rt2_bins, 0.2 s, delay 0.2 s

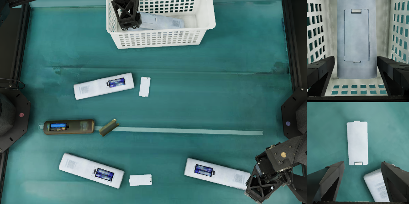R -163 -292 44, -19 -22 -96, -79 62 1, 40. L 293 60 90, 2 -26 -97, -100 -7 0, 49. Camera -164 3 809, 26 0 -96, 1 -100 0

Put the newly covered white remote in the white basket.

0 128 128 128 128 128 128 76 128 129 124 135 129 128 107
